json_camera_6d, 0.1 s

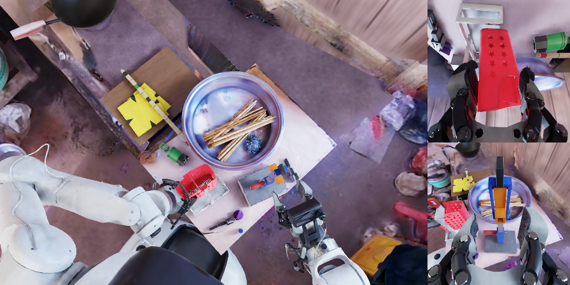R 179 114 848, -39 -80 46, 91 -39 9, 62. L -92 153 1036, 32 -4 95, -65 -74 19, 58. Camera 1176, 0 -23 -97
{"right": {"position": [0.179, 0.114, 0.848], "rotation": [-0.109, -0.451, -0.886, 0.915, -0.395, 0.088], "gripper": 0.062}, "left": {"position": [-0.092, 0.153, 1.036], "rotation": [-0.691, 0.675, 0.257, -0.650, -0.736, 0.187], "gripper": 0.058}}

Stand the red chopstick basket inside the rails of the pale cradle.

{"right": {"position": [0.179, 0.114, 0.848], "rotation": [-0.109, -0.452, -0.885, 0.915, -0.394, 0.089], "gripper": 0.063}, "left": {"position": [-0.084, 0.158, 1.034], "rotation": [-0.690, 0.674, 0.266, -0.648, -0.738, 0.190], "gripper": 0.017}}
